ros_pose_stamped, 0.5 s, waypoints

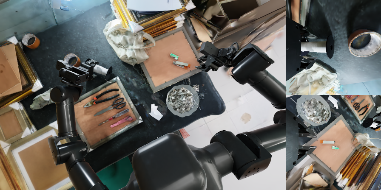R 356 -406 126, 30 30 -90, 71 -70 0, 31. L 596 115 62, 25 -46 -85, 61 -61 51, 71. Camera 225 -3 967, 13 -7 -99, -43 -90 0
right_pose: {position: {x: 0.3559, y: -0.4056, z: 0.1256}, orientation: {x: -0.901, y: -0.375, z: -0.203, w: 0.084}}
right_gripper: {position: 0.0314}
left_pose: {position: {x: 0.5961, y: 0.1149, z: 0.0615}, orientation: {x: 0.897, y: 0.348, z: 0.036, w: 0.269}}
left_gripper: {position: 0.0712}

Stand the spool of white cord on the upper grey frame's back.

right_pose: {position: {x: 0.3441, y: -0.4226, z: 0.1364}, orientation: {x: -0.903, y: -0.370, z: -0.204, w: 0.081}}
right_gripper: {position: 0.0322}
left_pose: {position: {x: 0.5996, y: 0.1040, z: 0.0430}, orientation: {x: 0.898, y: 0.349, z: 0.034, w: 0.267}}
left_gripper: {position: 0.0186}
